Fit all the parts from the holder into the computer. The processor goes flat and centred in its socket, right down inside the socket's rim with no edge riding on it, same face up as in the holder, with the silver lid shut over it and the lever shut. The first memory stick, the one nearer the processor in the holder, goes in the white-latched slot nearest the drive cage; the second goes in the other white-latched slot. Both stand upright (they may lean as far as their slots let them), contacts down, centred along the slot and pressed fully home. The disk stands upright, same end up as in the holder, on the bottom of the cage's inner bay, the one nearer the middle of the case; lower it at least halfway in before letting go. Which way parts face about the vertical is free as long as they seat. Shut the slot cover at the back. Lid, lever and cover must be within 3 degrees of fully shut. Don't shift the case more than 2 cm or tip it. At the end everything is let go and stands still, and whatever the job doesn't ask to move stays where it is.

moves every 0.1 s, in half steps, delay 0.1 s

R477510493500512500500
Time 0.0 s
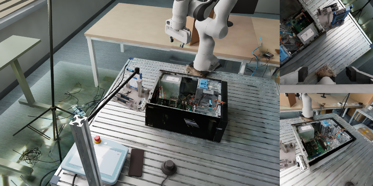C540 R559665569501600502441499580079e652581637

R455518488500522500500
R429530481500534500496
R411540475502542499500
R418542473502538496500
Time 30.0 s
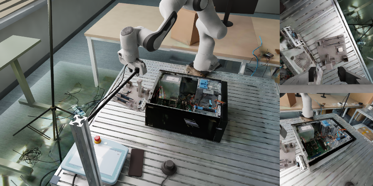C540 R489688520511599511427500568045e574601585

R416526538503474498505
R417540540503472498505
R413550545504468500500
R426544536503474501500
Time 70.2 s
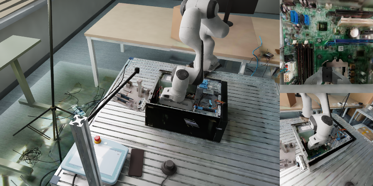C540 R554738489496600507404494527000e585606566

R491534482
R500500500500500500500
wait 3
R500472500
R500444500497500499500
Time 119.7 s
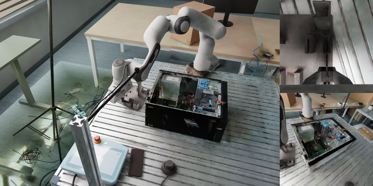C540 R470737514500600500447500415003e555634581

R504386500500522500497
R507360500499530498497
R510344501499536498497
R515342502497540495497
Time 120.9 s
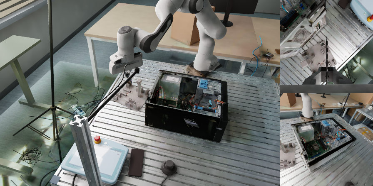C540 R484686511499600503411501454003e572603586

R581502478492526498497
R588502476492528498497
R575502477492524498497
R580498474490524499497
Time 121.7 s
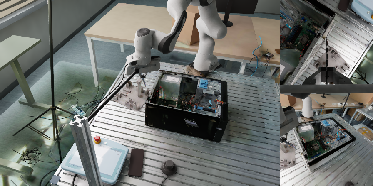C540 R506686506500600503404501474003e583593586

R583496474490526499497
R591498472490528499497
R574498475490524499497
R579496475490524499497
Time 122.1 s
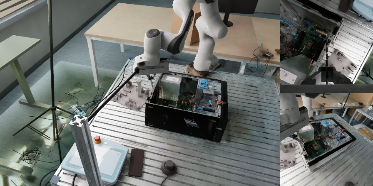C540 R519687502499600504401500485003e589589587

R580496474489526497497
R590496470489528497497
R574496475491522496497
R576494474492524498497
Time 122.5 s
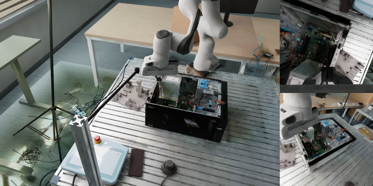C540 R531687499499600503400499496003e594586587

R580494474491526496497
R589496468489528497497
R573496473489524497497
R577496473489524497497
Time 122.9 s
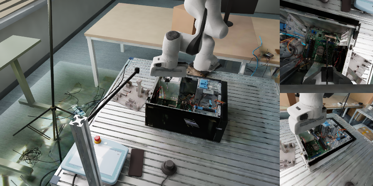C540 R543687496499600503400499506003e599584588

R580496474491526496497
R590498470491530496497
R573496473491524496497
R566518473491522496497
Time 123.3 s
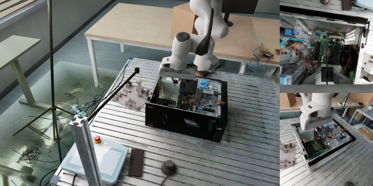C540 R554687494498600503402498517003e603583588

R558540476491520496497
R558560476491522496497
R543580478491516496497
R524594478492510495497
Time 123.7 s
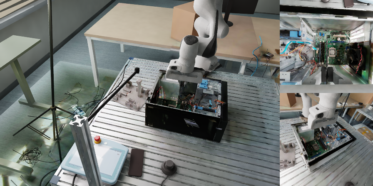C540 R563693493499600502403498525003e604583586

R506604480493506497497
R495586480494504499497
R489588479496504500497
R489590479496504500497
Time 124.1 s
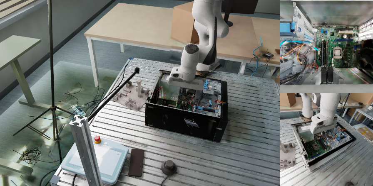C540 R566706493501600501404500527003e600587582

R489598479494504501497
R490582480494504501497
R490580480
R490572480
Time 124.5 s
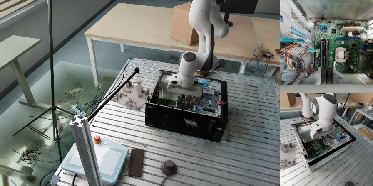C540 R566718493502600501404501527003e596591577

R490564480
R489550479
R487544480
R486538478
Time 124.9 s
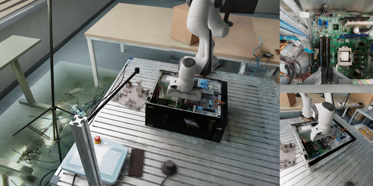C540 R566725493502600500404502527003e593594574

R486536478
R486536478
R485534476
R485534479
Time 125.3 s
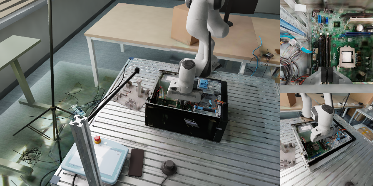C540 R566728493502600500404502527003e592596572

R487532482
R488532484
R488526484
R488522481
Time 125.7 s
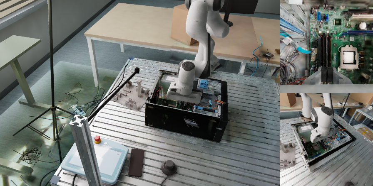C540 R567730494502600500404502527003e592597571

R488516481
R487514480
R486514481
R486514481
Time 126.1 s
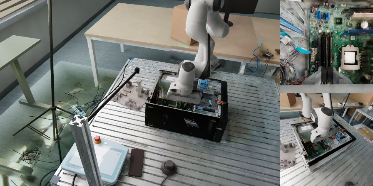C540 R566731494502600500404501528003e592598570

R488514484
R492512486
R495506492
R497502495
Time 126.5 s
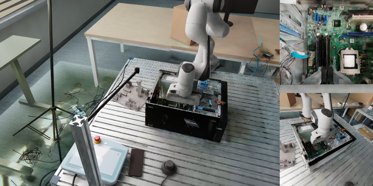C540 R565733492500600499404501528003e591599569

hold
R501496502
R502496503
R502496503
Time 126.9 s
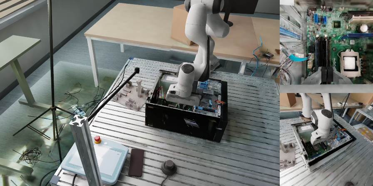C540 R565733491500600498404501528003e591600569

R502496503
R502496503
R502496503
R502496503
R502496503
R502496503
R502496503
R502496503
R502496503
R502496503
R502496503
R502498503
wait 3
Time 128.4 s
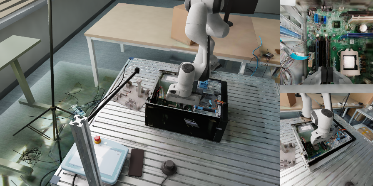C540 R565732492500600499404500528003e591599569

hold
R500504500
R500506500502498499497
R500510500
R500514500
R500512500
R499512498
R499512498
R498510497
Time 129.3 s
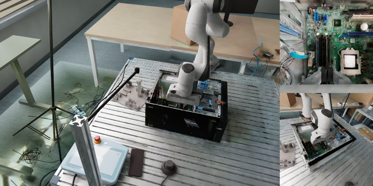C540 R565733492500600499404500528003e591599569

R498510497
R498510497
R498510497
R498510497
R498508497
R497506495
R496504493
R496504493
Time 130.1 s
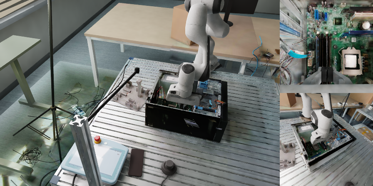C540 R566734492500600499404501528003e591600568

R497504495
R498502497
hold
hold
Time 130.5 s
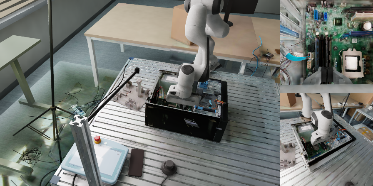C540 R565735491501600499404501528003e591601568

R499496503
R499496503
R499496503
R499496503
R499496503
R499496503
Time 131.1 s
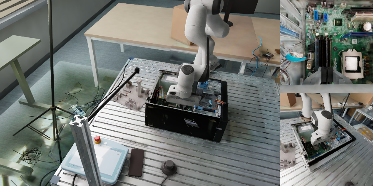C540 R565735491501600499404501528003e591601568

R499496503
R499496503
R499496503
R499502506
R500506507499502498497
R501506509
R501510509
R501514509
R500518507
R500522504
R500524504
R499526503
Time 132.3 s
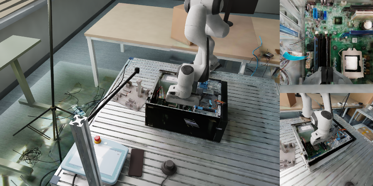C540 R565735492501600500404501528003e590601568

R498528501
R498530501
R499534503
R500500500500500500498
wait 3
R500500500500500500514
R500500500500500500507
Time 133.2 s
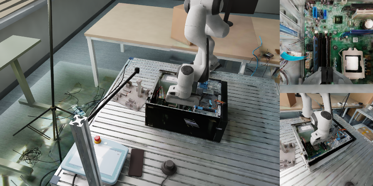C540 R565736492501600500404501528003e590601568

R500500500500500500506
hold
hold
hold
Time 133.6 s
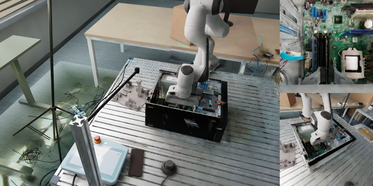C540 R565736492501600500404501527007e590601568

hold
R500492500
R500482500
R500468500
R501458502
R503432505
R506410506
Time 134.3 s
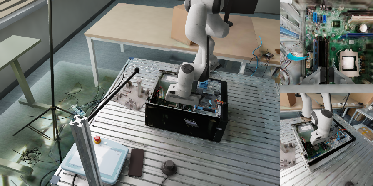C540 R564731491499600499404499527007e592598570

R507384512501502497509
R506366517501502494509
R496358531500502493526
R488358541499502494523
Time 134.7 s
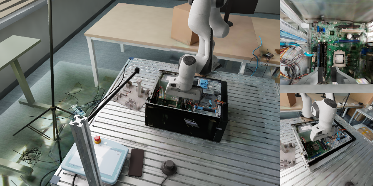C540 R562713491498600500404498527026e598591577

R480362548500504496533
R480368550500504496520
R492412540500504496511
R504456528499502494500
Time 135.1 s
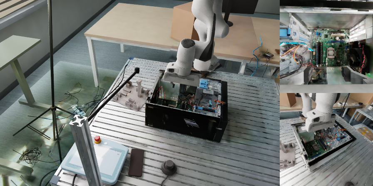C540 R558694495497600500404497527061e603583586

R513492518500502493500
R516512511499502491500
R512514509499502491500
R511510507499502491500
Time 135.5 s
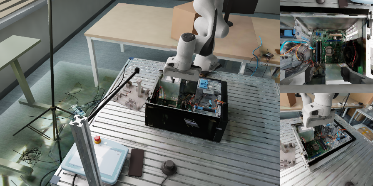C540 R558690497497600500404498528057e606581590

R505508504499502494500
R503504501
hold
hold
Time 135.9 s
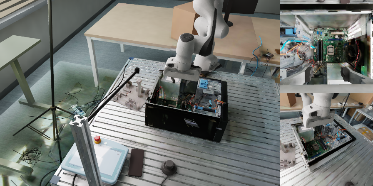C540 R559691498500600500404500528057e606581590

hold
hold
hold
hold
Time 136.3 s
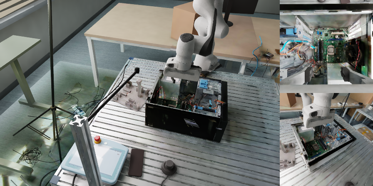C540 R559691498500600500404500528057e606581590

hold
hold
hold
hold
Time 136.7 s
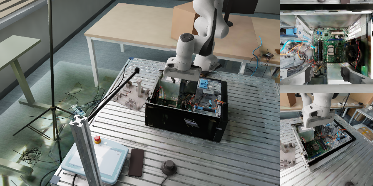C540 R559691498500600500404500528057e606581590

hold
hold
hold
hold
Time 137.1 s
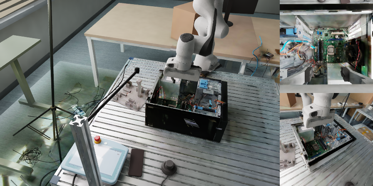C540 R559691498500600500404500528057e606581590

done
